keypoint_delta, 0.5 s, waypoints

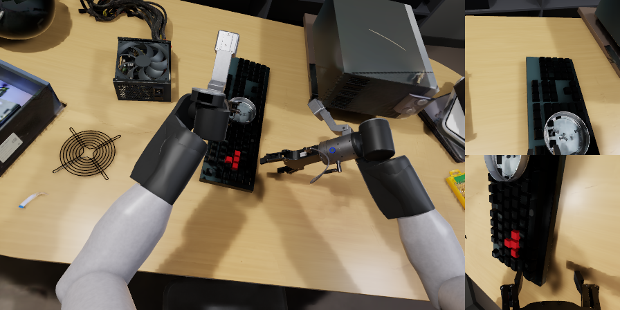R 232 671 322, -63 78 5, 78 63 -2, 70. L 87 617 466, 20 74 64, 98 -10 -19, 27. Camera 726, 16 88 45, 98 -18 0

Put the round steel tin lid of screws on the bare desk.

R509505527502503483504501480 L526507517475507505483498502
